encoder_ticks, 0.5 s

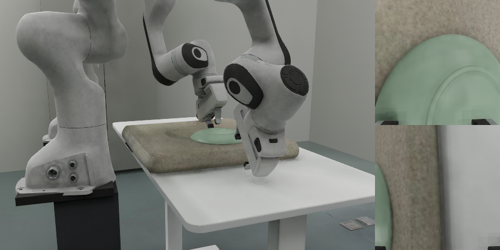R joints -57 29 38 -141 37 137 -8, 405 -271 60, -6 71 -70, -1 -70 -71, 77. L joints -26 19 -11 -138 -73 164 76, 408 -39 89, 5 -43 -90, 3 -90 44, 56. Camera 18 -1091 302, 27 94 -19, 96 -27 -1
1397,2373,2482,442,2465,3611,1954,77,1752,2270,1924,475,1222,3914,2918,56

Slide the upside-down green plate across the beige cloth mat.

1397,2373,2482,442,2465,3611,1954,78,1698,2329,1920,547,1275,3922,2813,56
